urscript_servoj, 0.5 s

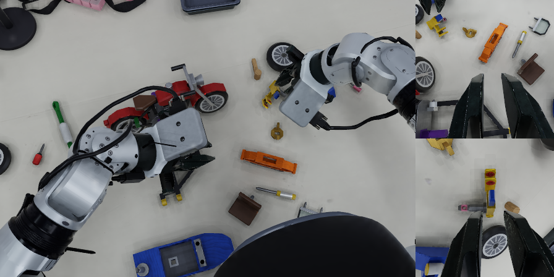R joints -60 -59 53 28 -17 -32 52, 351 -164 55, 28 33 -90, 63 65 43, 19. L joints -55 54 -42 -18 -38 39 -51, 254 4 121, -1 -78 -63, -100 5 -3, 16. Camera 76 54 684, 33 -10 -94, -28 -96 0
servoj([-1.0420, -1.0217, 0.9317, 0.4852, -0.2973, -0.5640, 0.9011]) # right
rq_move(195) # right
servoj([-0.9684, 0.9374, -0.7312, -0.3143, -0.6653, 0.6801, -0.8910]) # left
rq_move(204) # left

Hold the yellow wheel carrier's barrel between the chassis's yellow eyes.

servoj([-1.0425, -0.9777, 0.9428, 0.5339, -0.3283, -0.5713, 0.8725]) # right
rq_move(193) # right
servoj([-0.9696, 0.9383, -0.7308, -0.3131, -0.6659, 0.6795, -0.8910]) # left
rq_move(205) # left
